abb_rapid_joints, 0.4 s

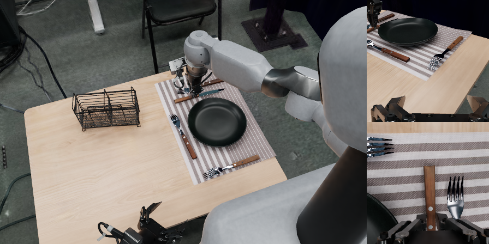R joints 4 84 -38 35 -23 -28 -69, 669 -77 15, 14 0 -99, 99 -4 14, 13. L joints 116 -53 -43 -128 -12 7 40, 243 139 100, 48 -69 -54, -82 -57 0, 88. Camera -46 204 1036, 51 -17 -84, -33 -94 -1
T_ROB_R: MoveAbsJ [3.5,83.7,-38.4,35.0,-23.5,-27.8,-69.4], vmax, fine, tool0;
T_ROB_R: g_MoveTo 13.0;
T_ROB_L: MoveAbsJ [115.9,-53.1,-43.3,-127.7,-12.2,7.5,40.1], vmax, fine, tool0;
T_ROB_L: g_MoveTo 87.8;

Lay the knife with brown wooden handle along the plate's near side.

T_ROB_R: MoveAbsJ [3.7,83.5,-38.7,35.1,-23.4,-27.9,-69.4], vmax, fine, tool0;
T_ROB_R: g_MoveTo 0.0;
